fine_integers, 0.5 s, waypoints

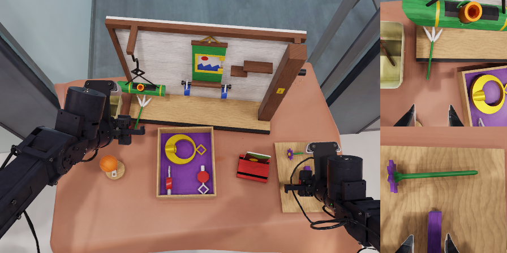R 287 -300 39, 50 -1 -87, 0 -100 2, 28. L 392 153 161, 50 -19 -84, -13 -98 14, 27. Camera 126 -3 813, 37 0 -93, -3 -100 -1
28742,-29977,3879,30196,58,8057,2802,39212,15253,16114,28597,-1388,7897,2716

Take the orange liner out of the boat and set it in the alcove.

26557,-28637,8546,30744,-1540,9186,2946,41564,12952,17598,27344,-1452,12750,2810
